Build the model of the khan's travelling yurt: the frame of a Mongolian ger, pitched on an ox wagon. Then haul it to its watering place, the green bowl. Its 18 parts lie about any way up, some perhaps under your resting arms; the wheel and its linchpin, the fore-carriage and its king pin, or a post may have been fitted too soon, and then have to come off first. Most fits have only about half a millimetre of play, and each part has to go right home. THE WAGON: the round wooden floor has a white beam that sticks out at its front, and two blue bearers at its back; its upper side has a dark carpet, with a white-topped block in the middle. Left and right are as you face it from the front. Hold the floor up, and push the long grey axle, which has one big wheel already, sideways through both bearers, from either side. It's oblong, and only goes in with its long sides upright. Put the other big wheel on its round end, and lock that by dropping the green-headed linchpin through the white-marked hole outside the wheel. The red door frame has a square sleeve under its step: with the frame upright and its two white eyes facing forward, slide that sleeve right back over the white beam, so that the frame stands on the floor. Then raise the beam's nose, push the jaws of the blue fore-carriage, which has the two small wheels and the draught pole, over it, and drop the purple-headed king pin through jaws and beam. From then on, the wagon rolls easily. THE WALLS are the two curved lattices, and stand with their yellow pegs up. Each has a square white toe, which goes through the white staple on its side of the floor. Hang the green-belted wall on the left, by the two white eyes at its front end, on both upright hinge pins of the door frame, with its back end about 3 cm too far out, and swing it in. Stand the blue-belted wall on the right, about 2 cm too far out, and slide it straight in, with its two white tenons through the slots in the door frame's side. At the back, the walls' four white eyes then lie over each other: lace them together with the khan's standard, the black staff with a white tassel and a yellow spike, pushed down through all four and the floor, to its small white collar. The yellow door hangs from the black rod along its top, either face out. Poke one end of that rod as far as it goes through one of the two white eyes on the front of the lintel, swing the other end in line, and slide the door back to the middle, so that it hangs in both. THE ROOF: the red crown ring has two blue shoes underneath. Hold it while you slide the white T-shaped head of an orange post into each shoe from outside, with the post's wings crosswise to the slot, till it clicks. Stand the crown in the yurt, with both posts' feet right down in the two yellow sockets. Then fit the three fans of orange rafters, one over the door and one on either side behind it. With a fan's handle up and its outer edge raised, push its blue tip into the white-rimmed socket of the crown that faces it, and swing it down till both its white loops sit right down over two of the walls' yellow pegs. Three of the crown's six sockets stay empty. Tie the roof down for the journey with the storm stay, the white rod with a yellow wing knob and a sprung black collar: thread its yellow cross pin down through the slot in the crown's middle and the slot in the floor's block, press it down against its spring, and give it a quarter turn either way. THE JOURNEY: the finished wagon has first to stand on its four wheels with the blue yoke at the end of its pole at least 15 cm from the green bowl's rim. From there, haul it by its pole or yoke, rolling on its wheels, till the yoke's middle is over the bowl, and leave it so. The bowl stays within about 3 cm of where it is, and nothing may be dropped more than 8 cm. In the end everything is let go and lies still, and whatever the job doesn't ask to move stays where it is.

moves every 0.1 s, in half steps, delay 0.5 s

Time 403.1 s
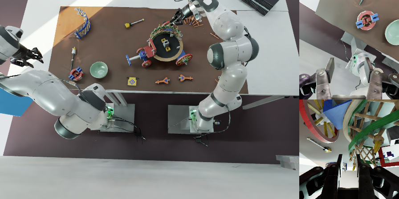C577 R536741454430571496501496400026e593660342 L340698351500600501589499547055e426658272

R504506496
R504504498
hold
hold
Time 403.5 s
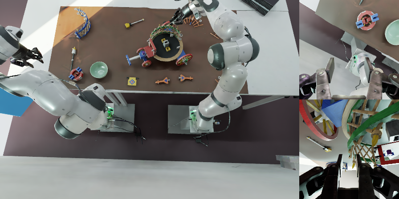C577 R536740453430571496501496400026e593660342 L340698351500600501589499547055e426658272

hold
hold
hold
hold
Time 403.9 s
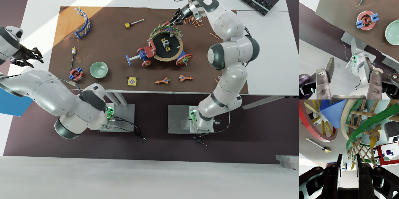C577 R536740453430571496501495400026e593660342 L340698351500600501589499547055e426658272

hold
R512480498506492496500 L505512528502504500500
R524460492508484494500 L511522554504506500500
R534440489512476492500 L514534580504510502500
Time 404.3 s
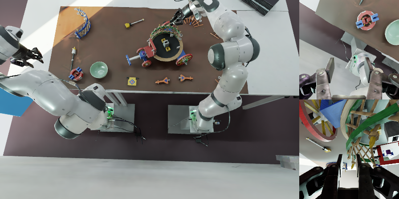C577 R536740453430571496501495400026e593659341 L340698351500600501589499547055e426658272

R528444493508478494500 L509534574504508502500
R530442495510476492500 L508540584502508502500
R532444497510474492500 L508542590504506500500
R536442497510470490500 L510546602504506500500
R530454501508476492500 L506540584
R532454501508476492500 L508540586502504500500
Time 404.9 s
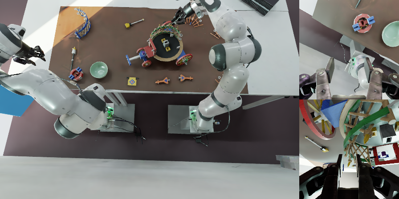C577 R541733450433574494509499400026e595658339 L343700358500600503591499542055e425657273

R534454499510474490500 L510540590504504500500
R538448495510470488500 L512544600506504500500
R532456499508476492500 L510538584
R534456499508476492500 L510540586502502500505
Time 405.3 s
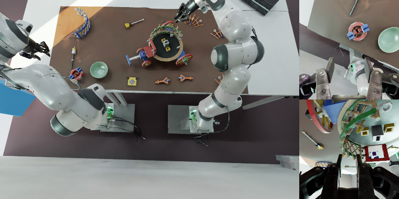C577 R545726449437577490519503402026e596657338 L345705368500600505592498538055e423656275

R538458499508474490500 L512542590504504500505
R542456495510470488500 L514544602504506502500
R532464499508476490500 L512538584
R532464501508474490500 L514542586502504500500
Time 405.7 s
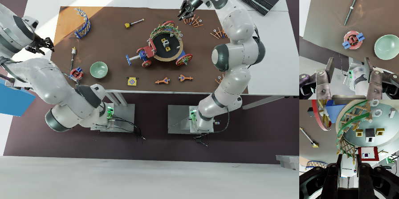C577 R549720447442580487530506405026e597657338 L347709378500600507594497534055e419653279

R536464499508472490500 L514542592504504500500
R540462497510470488500 L516542602506504500500
R534470503508476492500 L512536586
R534472503508476490500 L514536590504502498500
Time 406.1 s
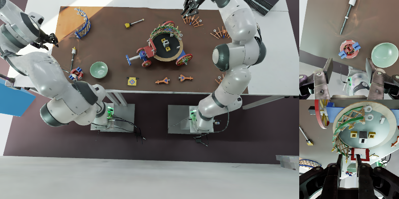C577 R554713445448584484541509409026e597657338 L349714389499600509595498530059e416651283

R536474499508474490500 L514536596504504498500
R540472497508470488500 L516536606504506498500
R532476501506476490500 L512530592
R534476501506474490500 L514534596502504500500
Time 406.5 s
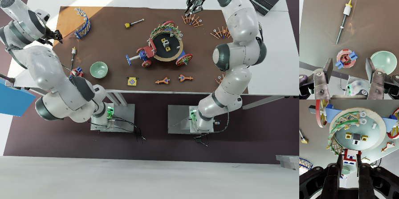C577 R559708443453587483552511415026e598657338 L351719399499599511596498527059e413649288

R536478501508474490500 L514536602504504500500
R540478499508470488500 L518538612506506500500
R532482503506476490500 L516532594
R534482501506476490500 L516534596504504498500
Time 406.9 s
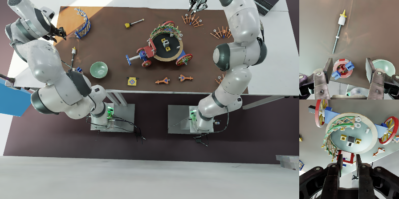C577 R565703441460590482562512423026e598657338 L353724411500599513597497523059e409647295

R536482499508474490500 L516536600504504498500
R542482497508470488500 L520540610504504498500
R532484497506476490500 L518536594
R532484493506476490500 L518538598504504498500
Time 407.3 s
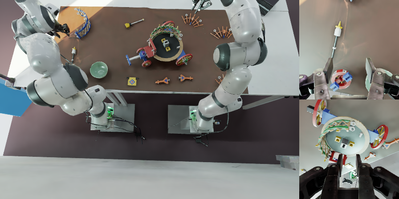C577 R569700440467592481571512431026e598657338 L355728421499599515598498518059e405646302

R536484493508474490500 L518540604504506498500
R540484489508470488500 L520542612506506498500
R530486489506476490500 L518536594504504498500
R530488487506476490500 L518540598504506498500
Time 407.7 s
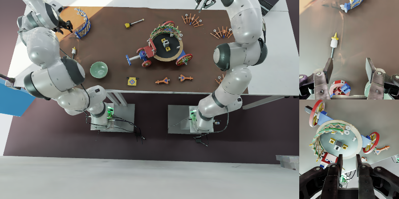C577 R574698440473595482579511439026e599657338 L357732431500599517599498515059e401646309

R530492487506474490500 L518542602504506500500
R534494483506470488500 L520544612504506500500
R524500484504476490500 L516540594504506500500
R524502482506476490500 L516542598504506500500
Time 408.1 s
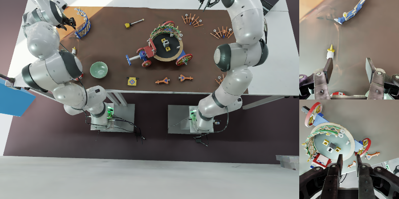C577 R580696439479597484586510449026e599656336 L359736442501598519599497512059e398647317

R526504483508474490500 L514544602504506502500
R532506483510470490500 L516546610504508504500
R524506484508476492500 L514542594502508504500
R524508484508476492500 L514548596502508504500
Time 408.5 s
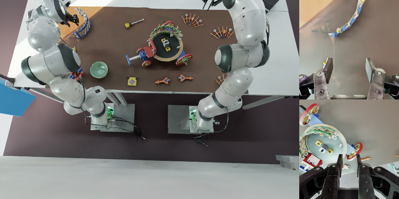C577 R585694438486598486591507460026e599655334 L362740453502598522600496508059e394649326

R528510485508474490500 L512552598504506504500
R530512487510472490500 L512554600504506504500
R524512486508478492500 L510548586504506504500
R520512486506480492500 L510552576502504504500
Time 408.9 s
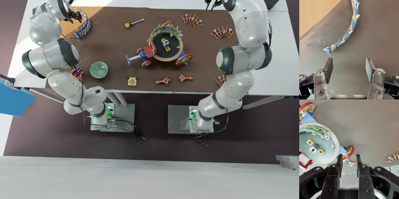C577 R590693436493599489596504472026e600652329 L364745465504597524600495504059e390653336

R518512488506482492500 L509550566
R516512490506482494500 L507548558502502504500
R514512492506484494500 L507544552
R512510494504486496500 L505540546
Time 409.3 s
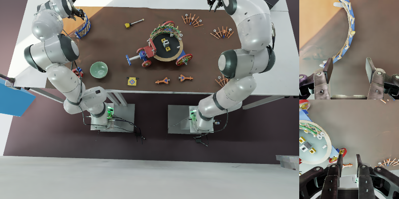C577 R595694434498600492598501482026e600651325 L366749473504597525600495501059e388656343

R510508494504488496500 L505536542500502504500
R508508496504490496500 L505534540
R508508498504490496500 L505532538
R508508498504490496500 L505534538
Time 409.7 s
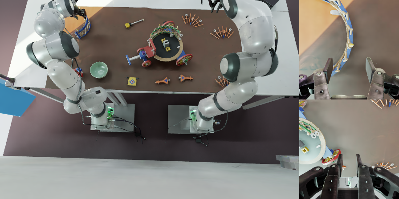C577 R597694433502600495599498490026e601649321 L367754479505597526600495499059e386660348

R508506498502492498500 L505534536
R504506498502494498500 L505530532
R504504500 L503526528
R502504502 L503522526
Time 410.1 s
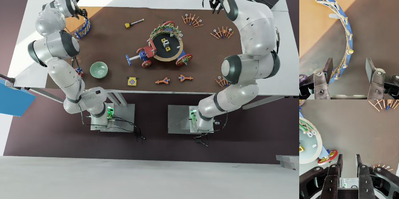C577 R599695432504600497600496494026e601648318 L367757482505597526600495498059e385662351

R502504502 L504518524502500506500
R502504504 L504518522502500506500
R502504502 L504520522
R502502502 L504518518
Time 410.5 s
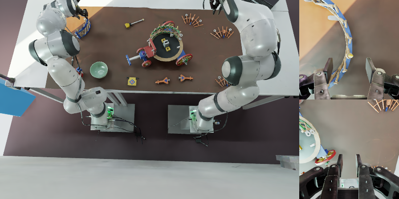C577 R600695432504600497600496496026e601648317 L367758483506597525600495498059e385663353

L502514514
L498508510
L496500504
L496496498
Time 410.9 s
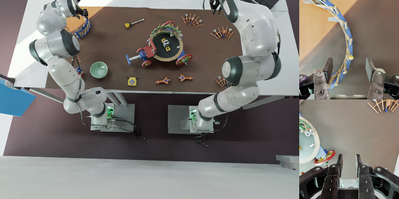C577 R600696432505600498600495497026e601648316 L368759484504596526600497497059e385664354

L498494496
L500496494
L502498494
L502498494
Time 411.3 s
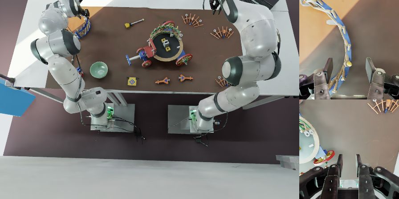C577 R600696432505600498600495498026e602648316 L368761486503596526600497498059e385665356

L502498494
L500498494
L500498494
L500498494
L500498494
L500498494
L500500494
L502500494
L502502492
L502502492
L502518498
